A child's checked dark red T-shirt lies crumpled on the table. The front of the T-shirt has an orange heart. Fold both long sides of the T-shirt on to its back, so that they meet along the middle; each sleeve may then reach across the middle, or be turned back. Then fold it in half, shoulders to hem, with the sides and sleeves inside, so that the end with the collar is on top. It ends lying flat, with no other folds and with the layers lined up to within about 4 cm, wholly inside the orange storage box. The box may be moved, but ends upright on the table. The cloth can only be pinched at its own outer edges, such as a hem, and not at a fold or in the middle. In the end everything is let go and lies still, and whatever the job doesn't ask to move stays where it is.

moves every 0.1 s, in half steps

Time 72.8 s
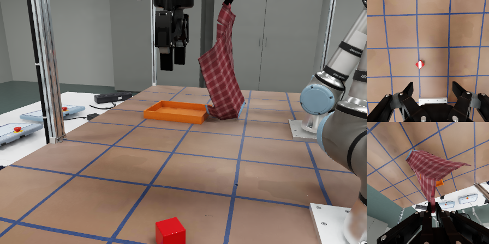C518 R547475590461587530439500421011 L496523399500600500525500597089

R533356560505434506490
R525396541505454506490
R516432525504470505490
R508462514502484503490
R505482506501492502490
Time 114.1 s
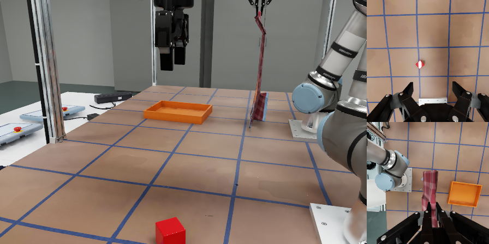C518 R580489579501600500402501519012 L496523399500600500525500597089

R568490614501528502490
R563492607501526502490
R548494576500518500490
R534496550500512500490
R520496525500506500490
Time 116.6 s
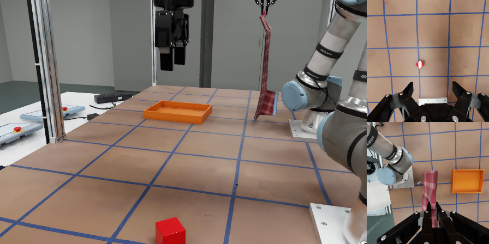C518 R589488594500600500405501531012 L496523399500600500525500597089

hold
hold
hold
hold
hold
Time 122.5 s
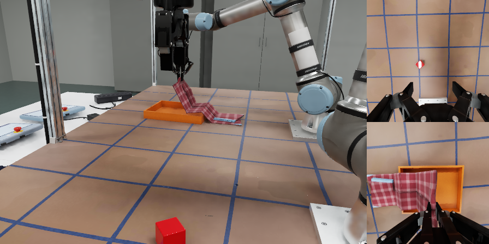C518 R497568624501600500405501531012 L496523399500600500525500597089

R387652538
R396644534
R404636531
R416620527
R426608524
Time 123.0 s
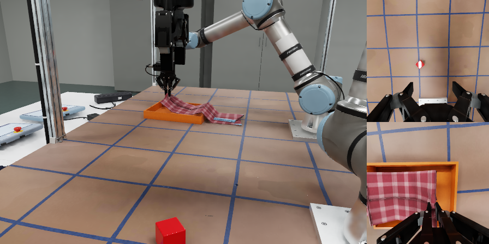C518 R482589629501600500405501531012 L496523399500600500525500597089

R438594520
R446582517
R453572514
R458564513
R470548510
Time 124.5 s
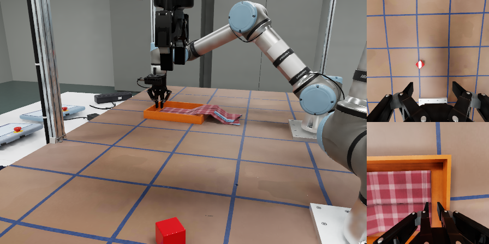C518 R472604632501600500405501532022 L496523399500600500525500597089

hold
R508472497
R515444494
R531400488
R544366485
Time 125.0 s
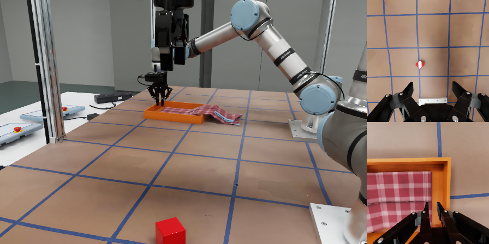C518 R473599631501600500405501531022 L496523399500600500525500597089

R576362475500500500513
R604366466500500500513
R634396457500500500513
R657422450500500500513
R670448445
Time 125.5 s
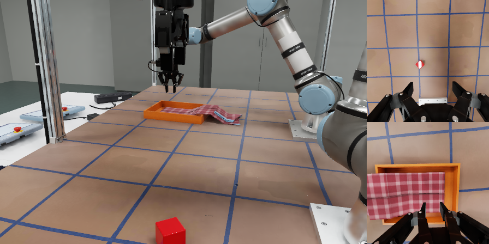C518 R489581626501600499405501531035 L496523399500600500525500597089

R678466442
R683476442
R684482440
R684484440
R686486439
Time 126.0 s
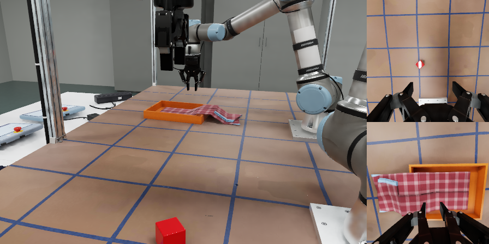C518 R513577618501600499405501531035 L496523399500600500525500597089

R685492438
R685498438
R683512439
R681524440
R677542441
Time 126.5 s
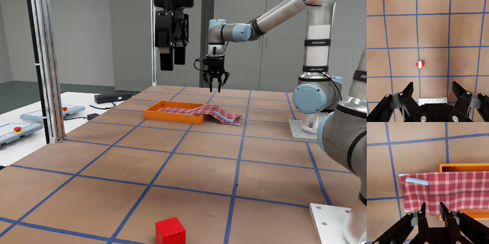C518 R544577608501600500405501531035 L496523399500600500525500597089

R674558443
R654564450
R638564455
R597548467
R561532478
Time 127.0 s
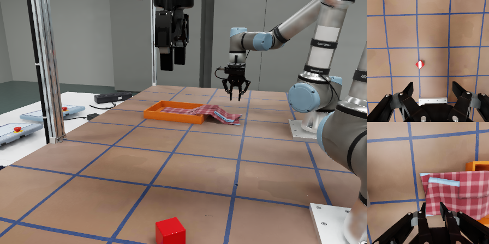C518 R566586601501600500405501531035 L496523399500600500525500597089

R533516488
R515508494
R508502497
hold
hold
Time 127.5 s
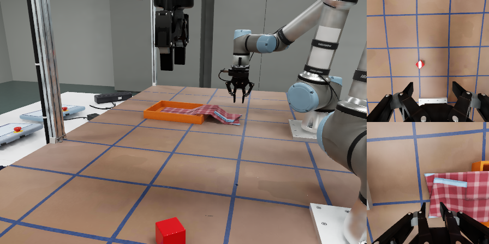C518 R569587600501600500405501531035 L496523399500600500525500597089

hold
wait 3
R502520513500506500500
R508538524500512500500
R514562539501520502500
R518580549501524502500
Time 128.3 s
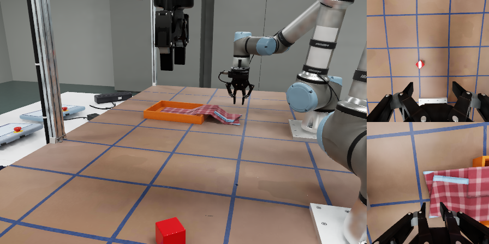C518 R570591602500600500406500535035 L496523399500600500525500597089

R522588554501526502500
R521592556500528500500
R518580541500522500500
R512568531500516500500
R507554517500510500500
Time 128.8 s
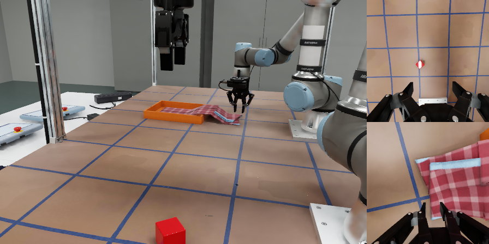C518 R572603609500600500411500546035 L496523399500600500525500597089

R506544508
R502532503
R503520500
R502512499500500500465
R502506499500500500465
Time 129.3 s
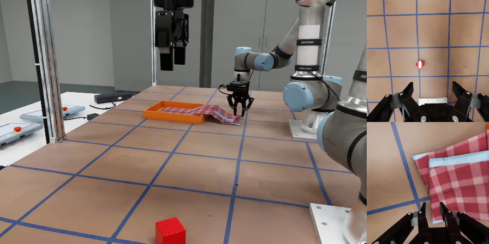C518 R573607610500600501412499548035 L496523399500600500525500597089

R502504499500500500465
hold
R500502500499500498478
R500502500499500498486
R502502499499500498488
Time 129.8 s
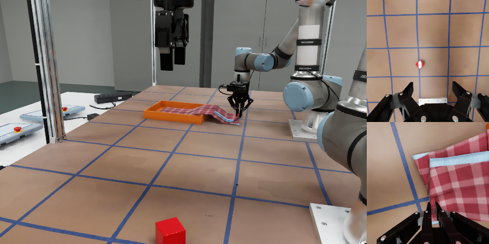C518 R573608610500600500412499548012 L496523399500600500525500597089

R502500499499500498488
R502500499500500500488
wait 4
R494474502496496495490
R488448504496490491490
R473410507493486483490
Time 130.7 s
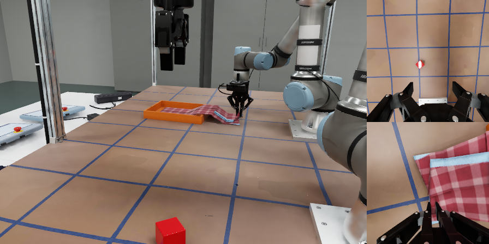C518 R572606610502600499412502547012 L496523399500600500525500597089

R459378512492482479490
R447358516490480473490
R439346517488480469490
R428344520488482467490
R422346522487484465490
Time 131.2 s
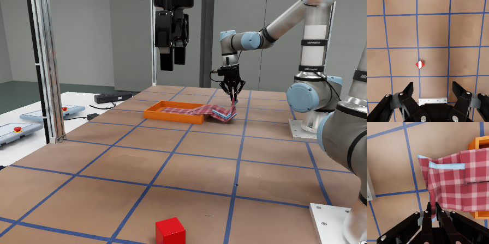C518 R565586613516599494409517537012 L496523399500600500525500597089

R412352525487486465490
R404358528487488465490
R391370530487490465490
R381380534487492465490
R368400536487494465490
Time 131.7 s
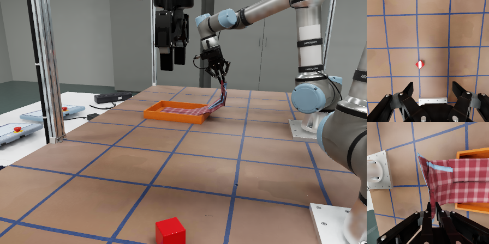C518 R550566618534593489412536530012 L496523399500600500525500597089

R361416539488496467490
R353438543489498468490
R347454544490498470490
R342480545490500473490
R341500546491500474490
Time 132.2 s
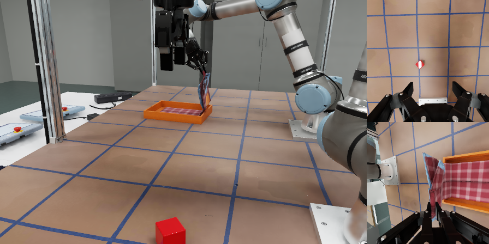C518 R527557625549586484419552527012 L496523399500600500525500597089

R345528546493500480490
R348550546497500485490
R362568541499500491490
R372580538
R394584530500500500490
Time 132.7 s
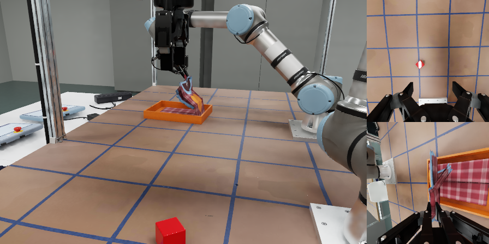C518 R505564632555581482423558525012 L496523399500600500525500597089

R412584525
R430580519501500504490
R442576515
R452572512500498507490
R458572511501496509490
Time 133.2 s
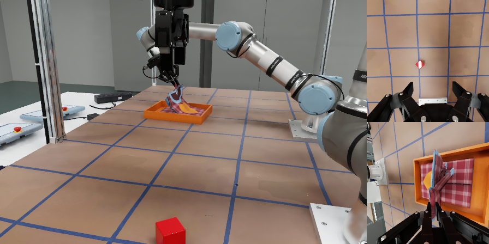C518 R495576635554582482422557526012 L496523399500600500525500597089

R461568511498492511490
R461568511498490514490
R452560512496486515490
R445550516496484518490
R440546516494480519490
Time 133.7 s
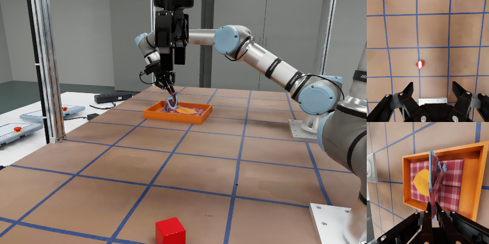C518 R488585637549586484417551520012 L496523399500600500525500597089

R437542519494478522490
R437544519495478524490
R439546517496478525490
R454536511499484518490
R469526508499488513490
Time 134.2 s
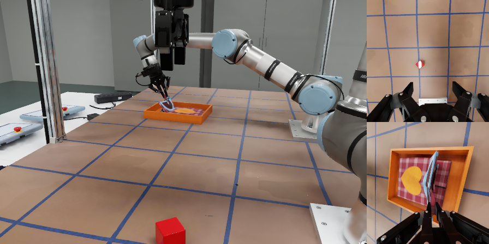C518 R480592640540591487410542510012 L496523399500600500525500597089

R482516503499494506490
R490508500
R496504498
hold
hold
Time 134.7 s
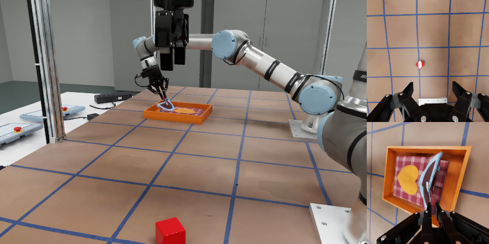C518 R478593640539591487409540508012 L496523399500600500525500597089

hold
hold
hold
hold
R500500500500500500514
R500500500500500500514
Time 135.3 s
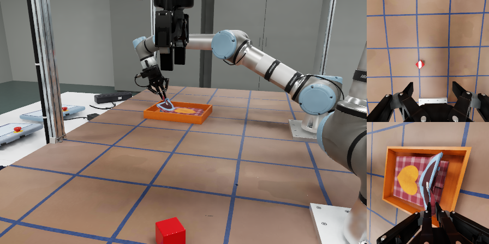C518 R478593640539591487409540508012 L496523399500600500525500597089

R500500500500500500514
R500500500500500500514
R500500500500500500509
hold
hold
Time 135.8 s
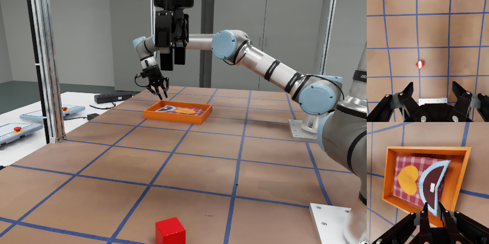C518 R478593640539591487409540508026 L496523399500600500525500597089

hold
hold
hold
hold
hold
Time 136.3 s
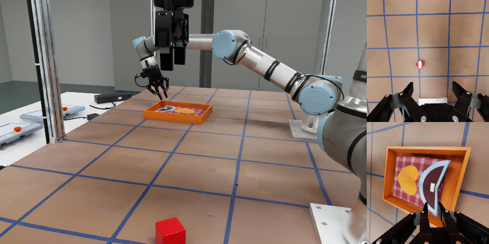C518 R478593640539591487409540508026 L496523399500600500525500597089

R497480502503500510500
R495460504506500518500
R495432504508500529500
R497410507511500536500
R515396504513500538540
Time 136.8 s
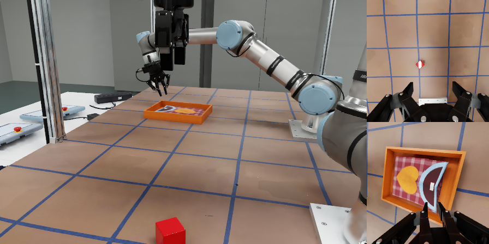C518 R477587640530595490405531509026 L496523399500600500525500597089

R531386502513500538540
R556378499511500536540
R575376498512500533540
R590374494511500532540
R600374494511500532534
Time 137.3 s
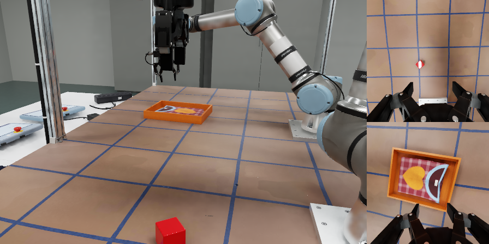C518 R484571640513599495402514510066 L496523399500600500525500597089

R594386493510500527522
R585400495508500524522
R561428495506500518512
R540454498504500512500
R523474498502500506500
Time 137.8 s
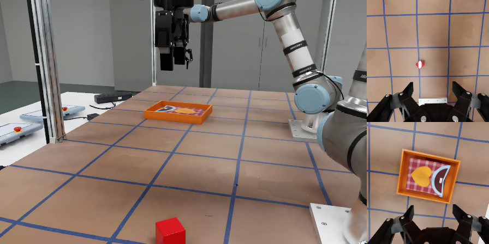C518 R496557639501600499401501511088 L496523399500600500525500597089

R512486499
R506492501
R503494500
R501496502
hold
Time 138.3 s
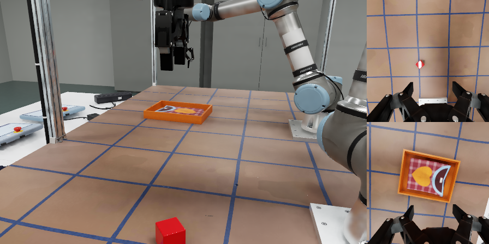C518 R497555639500600500401500511088 L496523399500600500525500597089

hold
hold
hold
hold
hold
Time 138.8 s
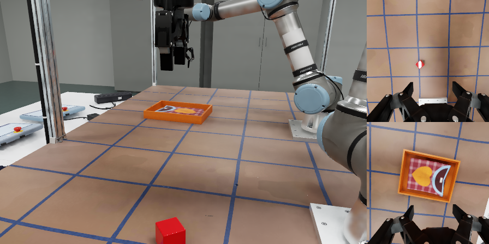C518 R497555639500600500401500511088 L496523399500600500525500597089

hold
hold
hold
hold
hold
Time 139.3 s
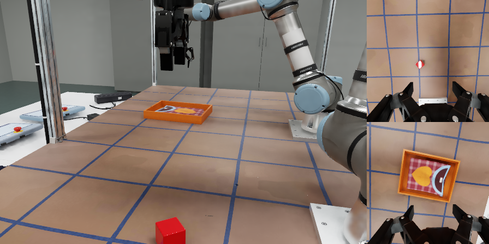C518 R497555639500600500401500511088 L496523399500600500525500597089

hold
hold
hold
hold
hold
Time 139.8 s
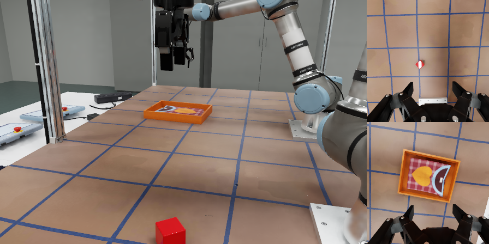C518 R497555639500600500401500511088 L496523399500600500525500597089

done
